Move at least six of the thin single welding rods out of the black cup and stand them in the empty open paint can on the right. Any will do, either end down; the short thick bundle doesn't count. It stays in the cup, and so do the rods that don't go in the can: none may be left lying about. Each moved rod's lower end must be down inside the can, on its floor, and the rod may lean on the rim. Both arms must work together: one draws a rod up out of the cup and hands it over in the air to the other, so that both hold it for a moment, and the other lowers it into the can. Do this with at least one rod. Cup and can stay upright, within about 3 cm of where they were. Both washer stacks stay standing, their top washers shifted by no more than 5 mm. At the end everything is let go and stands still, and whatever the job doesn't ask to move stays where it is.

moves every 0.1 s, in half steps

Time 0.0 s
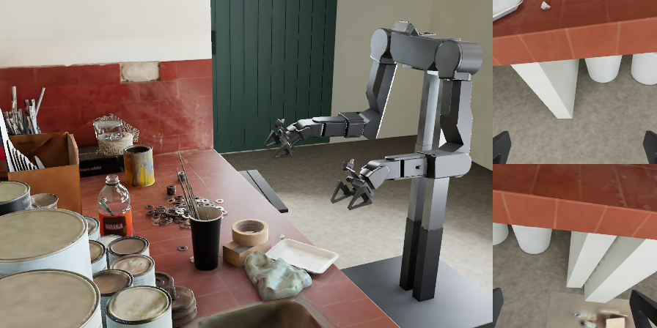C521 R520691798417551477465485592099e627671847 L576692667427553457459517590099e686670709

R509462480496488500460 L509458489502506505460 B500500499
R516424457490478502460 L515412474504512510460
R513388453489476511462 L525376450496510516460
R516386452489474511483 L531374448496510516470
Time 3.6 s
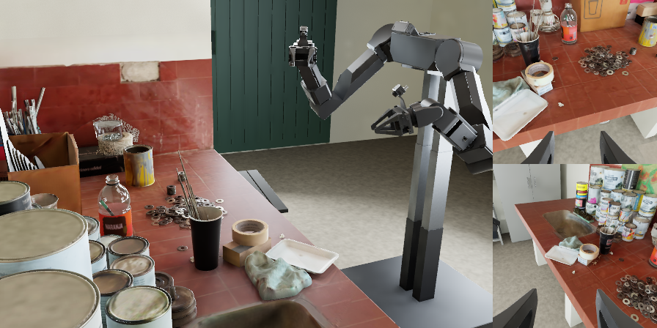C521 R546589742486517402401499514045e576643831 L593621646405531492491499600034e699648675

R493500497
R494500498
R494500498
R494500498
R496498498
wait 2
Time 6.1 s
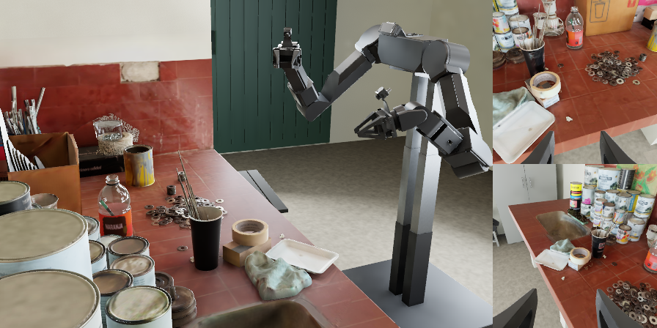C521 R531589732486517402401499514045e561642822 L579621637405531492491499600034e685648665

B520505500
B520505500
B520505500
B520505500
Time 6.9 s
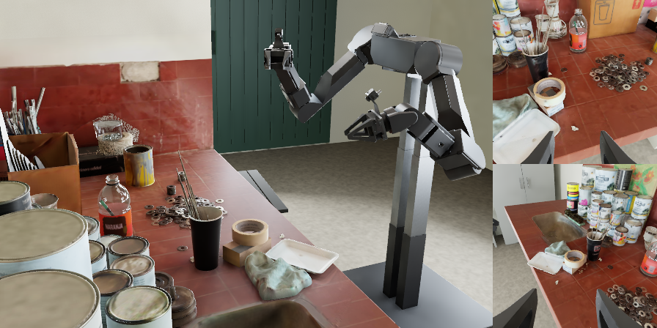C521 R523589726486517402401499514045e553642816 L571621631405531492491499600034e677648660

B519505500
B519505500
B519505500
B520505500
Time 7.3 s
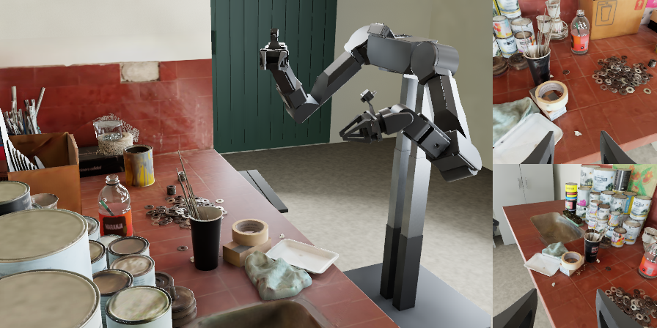C521 R519589724486517402401499514045e549642814 L567621628405531492491499600034e673648657

B520505500
B520505500
B520505500
B519505500
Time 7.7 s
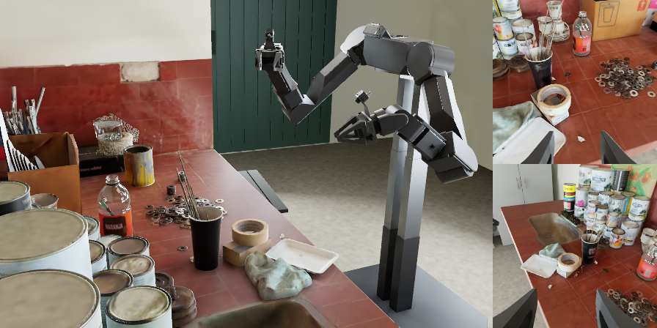C521 R515589721486517402401499514045e545642811 L562621626405531492491499600034e668648654

B519505500
B519505500
B519505500
B519505500
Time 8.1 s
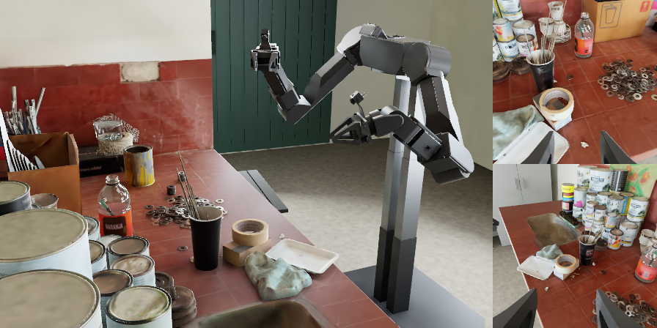C521 R511589718486517402401499514045e541642808 L558621623405531492491499600034e664648652

B520505500
B520505500
B520505500
B520505500
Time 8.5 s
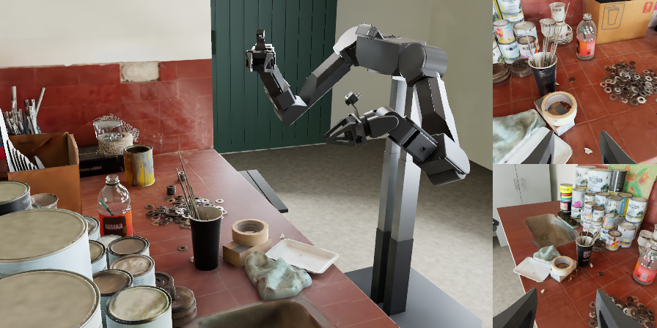C521 R507589715486517402401499514045e537642805 L554621620405531492491499600034e660648649

B519505500
B519505500
B519505500
B519505500
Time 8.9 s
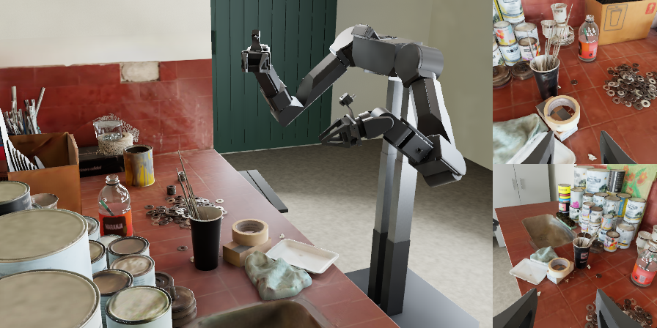C521 R503589713486517402401499514045e533642803 L550621617405531492491499600034e656648646

B519505500
B519505500
B520505500
B520505500
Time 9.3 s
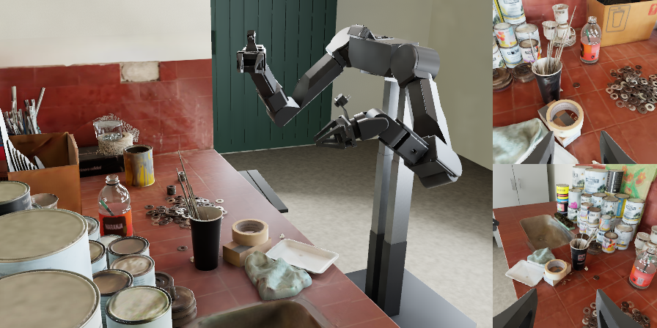C521 R499589710486517402401499514045e529642800 L546621615405531492491499600034e652648643

B520505500
B520505500
B519505500
B519505500
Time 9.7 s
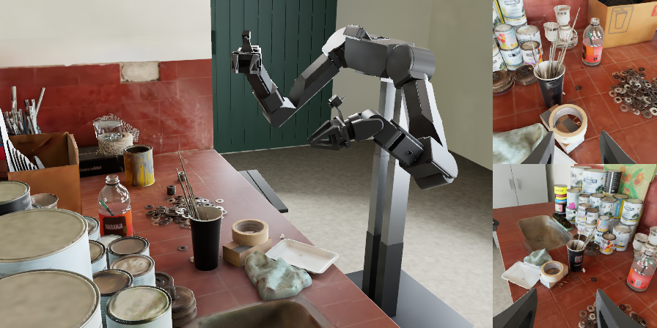C521 R495589707486517402401499514045e525642797 L542621612405531492491499600034e648648641

B519505500
B519505500
B519505500
B519505500
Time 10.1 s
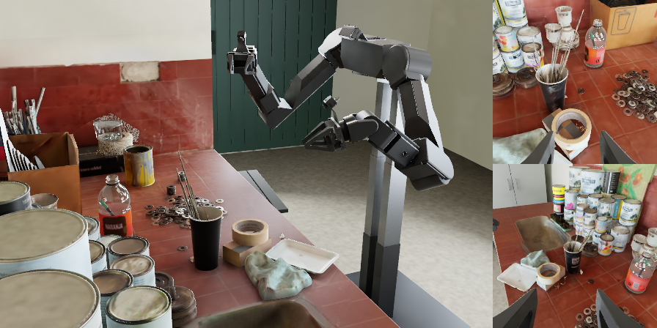C521 R491589705486517402401499514045e521642794 L538621609405531492491499600034e644648638

B520505500
B520505500
B520505500
B520505500
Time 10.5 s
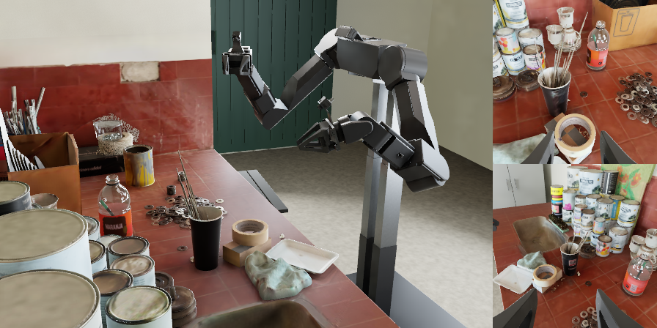C521 R486589702486517402401499514045e517642792 L534621606405531492491499600034e640648635

B519505500
B519505500
B519505500
B519505500
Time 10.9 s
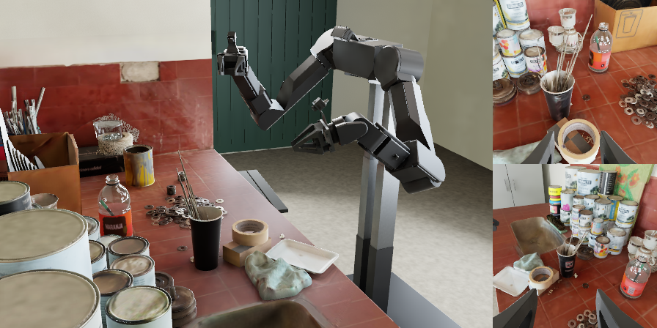C521 R482589699486517402401499514045e512642789 L530621604405531492491499600034e636648632

B519505500
B520505500
B520506500
B520506500
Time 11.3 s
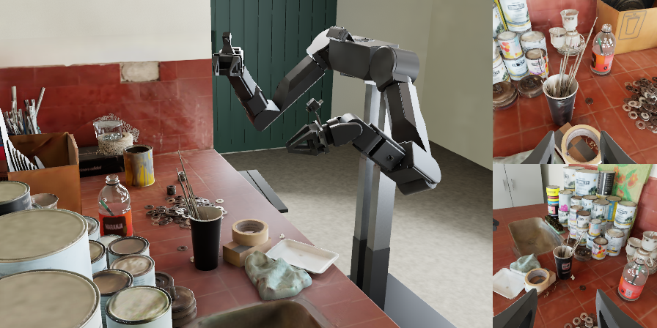C521 R478589696486517402401499514045e508642786 L526621601405531492491499600034e632648630

B520505500
B519505500
B519505500
B519505500
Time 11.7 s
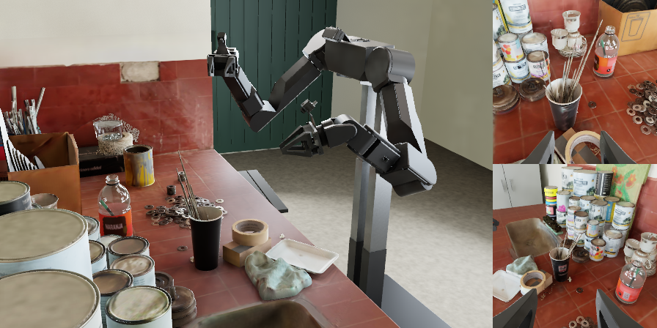C521 R475589694486517402401499514045e505642784 L523621598405531492491499600034e629648627

B519505500
B519505500
B520505500
B520505500
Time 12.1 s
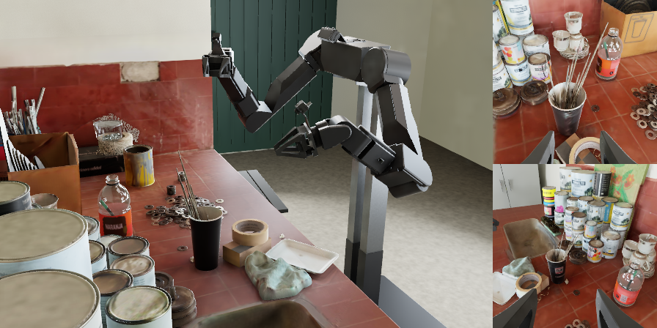C521 R470589691486517402401499514045e500642781 L518621595405531492491499600034e624648624

B520505500
B520505500
B519505500
B519505500
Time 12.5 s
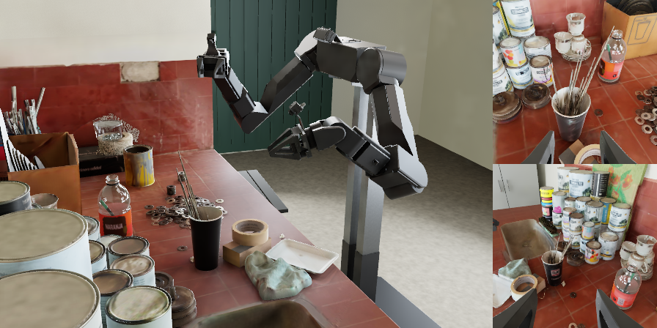C521 R467589688486517402401499514045e497642778 L514621593405531492491499600034e621648622

B514504500
B509503500
B505502500
hold
